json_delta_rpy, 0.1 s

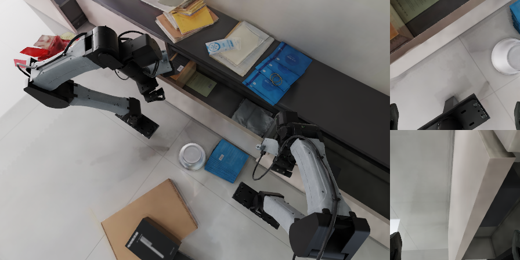R 182 -312 266, 8 -43 -90, 100 7 5, 92. L 115 237 382, 30 -18 -94, -54 -84 -1, 98. Camera -103 -79 959, 26 18 -95, 57 -82 0

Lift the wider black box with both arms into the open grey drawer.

{"right": {"position": {"x": -10.1, "y": 10.1, "z": -0.9}, "rotation": {"roll": 0.9, "pitch": 0.0, "yaw": -0.1}, "grip": 0.94}, "left": {"position": {"x": -6.3, "y": -5.1, "z": -3.4}, "rotation": {"roll": 0.0, "pitch": 0.4, "yaw": -1.9}}}
